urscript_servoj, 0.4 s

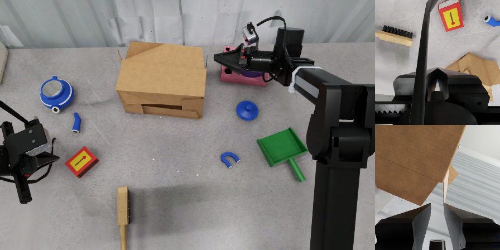R joints -8 150 109 2 -77 30, 573 -169 147, 31 94 -14, -29 23 93, 20. L joints 16 95 67 -56 36 85, 323 239 189, 19 -54 -82, 94 33 0, 0. Camera 139 -20 740, 38 -6 -92, -12 -99 1
servoj([-0.1443, 2.6190, 1.9100, 0.0421, -1.3509, 0.5232]) # right
rq_move(201) # right
servoj([0.2715, 1.6594, 1.1649, -0.9763, 0.6257, 1.4856]) # left
rq_move(255) # left

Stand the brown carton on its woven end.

servoj([-0.1163, 2.7828, 1.9429, 0.9018, -1.4150, 1.2358]) # right
servoj([0.2725, 1.6593, 1.1668, -0.9848, 0.6257, 1.4856]) # left
